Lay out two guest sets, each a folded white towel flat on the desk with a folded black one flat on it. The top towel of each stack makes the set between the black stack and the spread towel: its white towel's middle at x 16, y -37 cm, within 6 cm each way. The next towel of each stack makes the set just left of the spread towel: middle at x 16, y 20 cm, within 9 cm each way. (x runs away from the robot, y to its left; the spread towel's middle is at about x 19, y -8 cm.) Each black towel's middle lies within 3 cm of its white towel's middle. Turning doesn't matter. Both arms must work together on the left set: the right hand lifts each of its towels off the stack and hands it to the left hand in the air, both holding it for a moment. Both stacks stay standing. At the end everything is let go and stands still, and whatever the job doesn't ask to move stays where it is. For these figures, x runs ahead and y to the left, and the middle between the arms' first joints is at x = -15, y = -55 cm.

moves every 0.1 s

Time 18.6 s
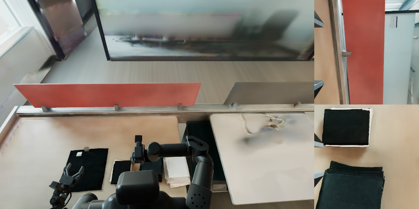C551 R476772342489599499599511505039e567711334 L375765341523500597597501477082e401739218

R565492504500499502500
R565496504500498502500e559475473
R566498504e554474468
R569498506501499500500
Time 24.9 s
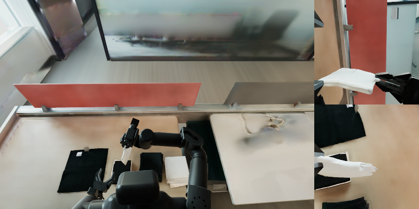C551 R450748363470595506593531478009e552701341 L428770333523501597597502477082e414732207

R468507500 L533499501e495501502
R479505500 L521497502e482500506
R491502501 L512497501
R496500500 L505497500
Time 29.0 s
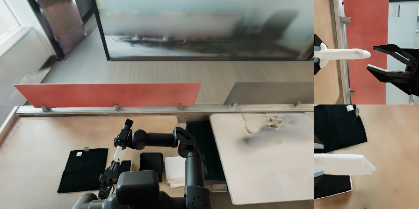C551 R443750362470595506593530478035e544701342 L438770350523501597597501477010e406742219

hold
R505495500
R510490501
R524479501 L495500500498499501491
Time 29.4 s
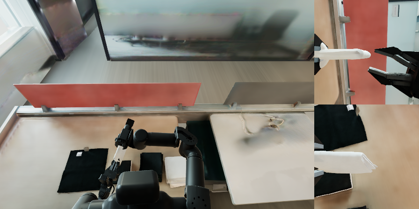C551 R446747362471595506593530478035e547701342 L438769350523501597597501477010e406742219

R534472499 L489500501497498503491
R546481497501498499500 L473498503493495507491e482487496
R553494493501496498500 L461497505490493510491e478483495
R558511489500494497500 L450493506487492513491
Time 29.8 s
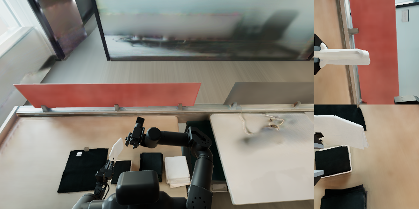C551 R465743360472596506594528482035e564699339 L426770351514516598598508484010e400737217

R558522487499493497500 L442494507485490515491
R558528485498494496500e548510474 L438490507485490517491
R559529485499494495500 L438491508484490517491
R558529485499493496500 L437490508484490517491
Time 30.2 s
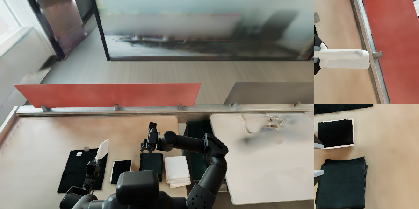C551 R489753355477597502597523492035e583701329 L401770352494542590596527494010e391733219

R558530486499494496500 L436489509486490517491
R554536488499495496500 L434491508486490517491
R549543489499496497500 L434495507486490516491
R538546492499497498500 L433498505487490516491
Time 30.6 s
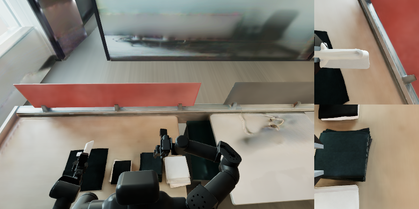C551 R509768352481598501598519500035e596703318 L374769353470558576588548498010e381733231

R528547495 L431504502487490515491
R516534496 L431509499486491514491
R510523497 L431512497486491514492
R503510500 L431514495487491514492
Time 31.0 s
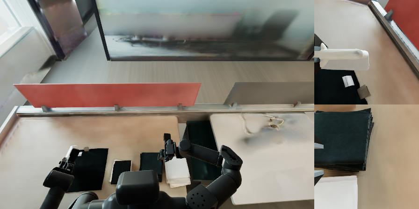C551 R515781351482598500598518500035e599705314 L346774351449564558577564498010e372729242

R502504500 L432517494487491513491
L432517492486491513491
L432516492486491513491
L432516493486491513492
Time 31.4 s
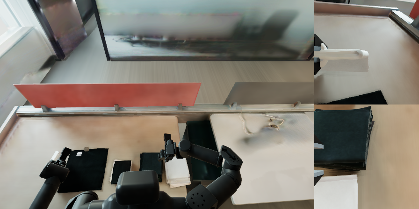C551 R516781351482598500598518500035e599706314 L323780347434563540567574493010e365723251

L432516493486490513491
L442515493488492512492
L451514494490493510491
L475522493493495507491
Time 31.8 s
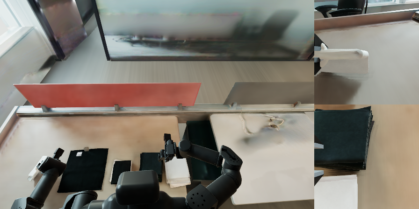C551 R516781351482598500598518500035e599706314 L298788343419556519554583485010e363722265

L494528493496497505491
L512534492
L520535490
L524537489
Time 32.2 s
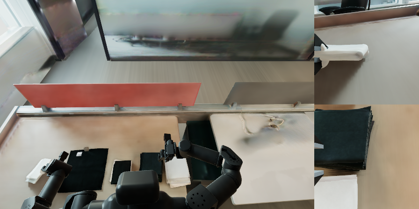C551 R516781351482598500598518500035e599706314 L302800340417553517551584484010e368729267

L524536489
L517525492
L512519494
L504509496499499500515
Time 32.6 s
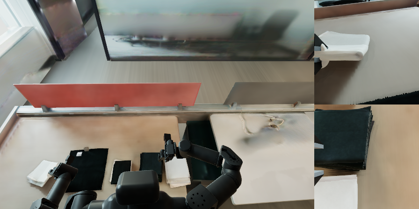C551 R516781351482598500598518500035e599706314 L309809338418554517552584484011e372735266

L501504498499499500515
L499499500500499500513
hold
hold
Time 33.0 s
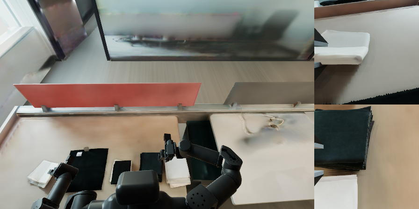C551 R516781351482598500598518500035e599706314 L309809338417554516552584484024e372736267

hold
hold
hold
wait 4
R498506499 L506500498
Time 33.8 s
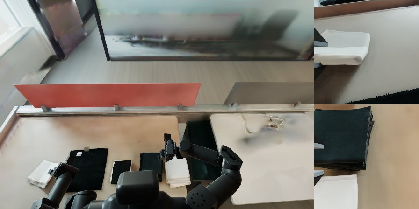C551 R516781351482598500598518500035e598706314 L309809337417554515552584484024e373736266

R497513499 L513499496
R496521498 L525497493501501499500
R495525498 L531495490502502498500
R496522497 L531483489505504495510
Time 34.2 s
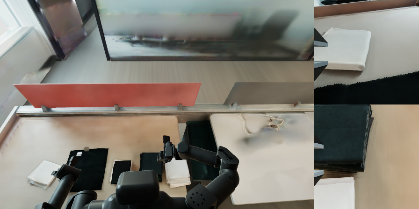C551 R514788351482598500598518501035e597709315 L317808335418555517553584485024e374738262

R497517498 L528471490509506492510
R499509499499500499465 L527457490513509489518
R499503499499500499465 L529451488515510486514
R499501499500500500477 L523453488513509489516
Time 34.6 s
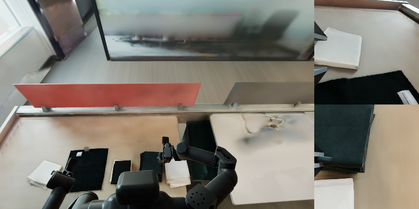C551 R514792351483598500598517501010e595710316 L331791332432563538566575494045e372728240

R500501499500500500491 L520461488510507491510e502470455
R500500499500500500491 L514475491507505494509e502479470
R500500499500500500491 L508483495504504497505
L504493496
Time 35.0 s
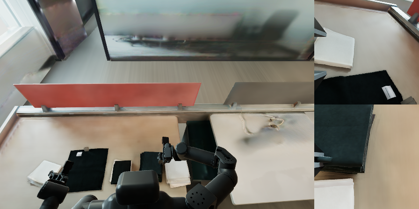C551 R513792350483598500598517501009e595711316 L336781330440564548571570496056e373721228

L502497499
hold
hold
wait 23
R499494500 L505499500502501498500
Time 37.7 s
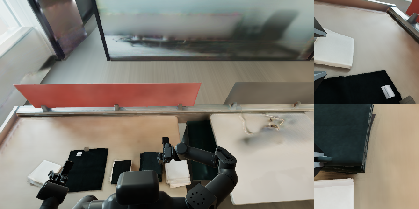C551 R513792350483598500598517501009e595711316 L336781330440564549571570496056e373720228

R497488500 L510498500504502496500
R493472502 L522496500507504493500
R489460503 L532494500510506491500
R480447508501501502491 L544492499514509487508
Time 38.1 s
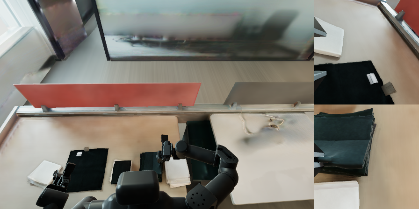C551 R510781350483599498599517500009e595707318 L349779331453563562579561499057e379718219

R472440510501502502491 L552492498517510484508
R460442516502503504491 L554492496517510483509
R453449520502503505491 L555493496516511483505
R446459522502505505491 L555493496516511483507
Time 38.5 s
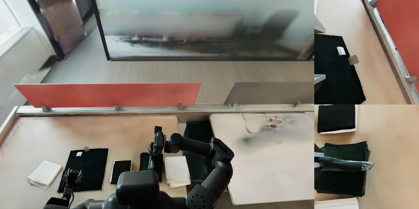C551 R497762354479598499598521495009e589703325 L369774333476552582590543498066e390715207

R441465523502506506491 L554495496516510483505e529504483
R436475517501506505491 L554496496517510483507e526509489
R434481515501506504491 L555495498517510483505
R432488509501506503491 L557496498516510483507
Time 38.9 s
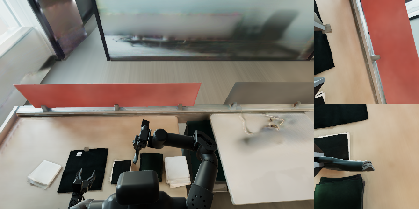C551 R468751362472596504595528485009e567703337 L396770333504528596598520490075e401718203

R432492506501506503491 L559496499516510484505
R442496502500504502491 L562499500514509486505
R451498502500504501491 L566501501512508487500
R467499502500503501491 L560502501508506490500e507521511
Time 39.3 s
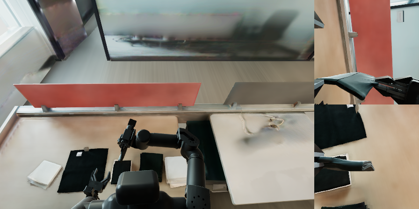C551 R446750362470595506593530479009e548704341 L422768333520507598598505480080e408727205

R479499500 L553503501506504493500e502517511
R492500502 L537503501504503496500
R496499501 L523503501502501497500
L509501501
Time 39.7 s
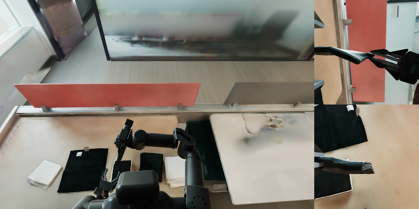C551 R443750362470595506593530478009e544704341 L436769333523500597597501477080e409732208

L502501501e493501504
L499501501e491500504
L500502501
L499502501
